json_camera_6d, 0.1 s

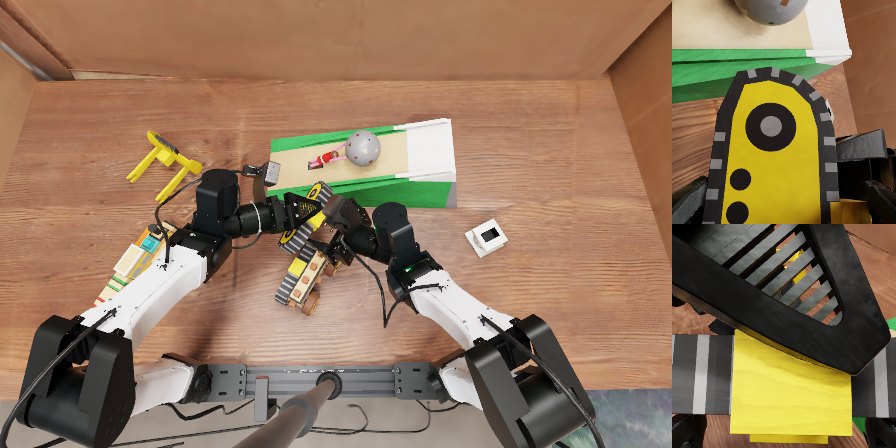R -36 1 753, -83 -29 48, 47 -83 30, 71. L -56 -31 742, 86 -20 48, 48 -5 -88, 71. Camera 850, 0 -33 -95
{"right": {"position": [-0.036, 0.001, 0.753], "rotation": [-0.315, -0.472, -0.824, 0.466, -0.833, 0.299], "gripper": 0.071}, "left": {"position": [-0.056, -0.031, 0.742], "rotation": [-0.199, -0.979, -0.051, 0.478, -0.051, -0.877], "gripper": 0.071}}

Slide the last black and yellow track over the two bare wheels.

{"right": {"position": [-0.036, 0.003, 0.756], "rotation": [-0.322, -0.474, -0.820, 0.465, -0.833, 0.299], "gripper": 0.072}, "left": {"position": [-0.056, -0.031, 0.742], "rotation": [-0.198, -0.979, -0.050, 0.477, -0.051, -0.877], "gripper": 0.029}}
